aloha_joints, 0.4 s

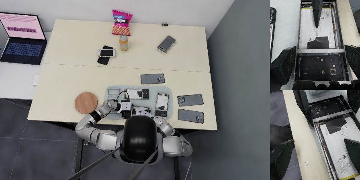R joints -3 -34 34 -44 7 52 32, 154 6 22, 19 77 -61, 96 -29 -6, 82. L joints -25 56 -39 -17 -21 19 -53, 195 50 23, -3 -76 -65, -100 2 2, 76. Camera -22 26 1009, 34 1 -94, 7 -100 1
[-0.435, 0.977, -0.679, -0.300, -0.361, 0.338, -0.927, 0.92, -0.046, -0.593, 0.597, -0.770, 0.128, 0.902, 0.554, 1.00]

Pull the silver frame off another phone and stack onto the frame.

[-0.430, 0.980, -0.673, -0.308, -0.361, 0.334, -0.917, 0.75, -0.048, -0.599, 0.601, -0.758, 0.129, 0.915, 0.559, 1.00]
